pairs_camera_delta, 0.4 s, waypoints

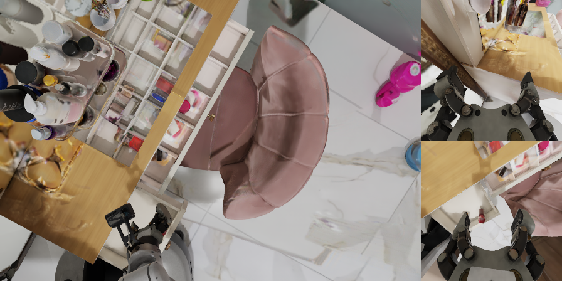R -172 210 1091, -9 -48 87, 86 -49 -18, 95. L -632 335 1142, 15 -98 15, 99 15 2, 121. Camera 1312, -1 11 -99

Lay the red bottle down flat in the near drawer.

R: position x=-1 y=+26 z=+39 rotation rx=-14.4 ry=+13.5 rz=-10.5 grip=-16
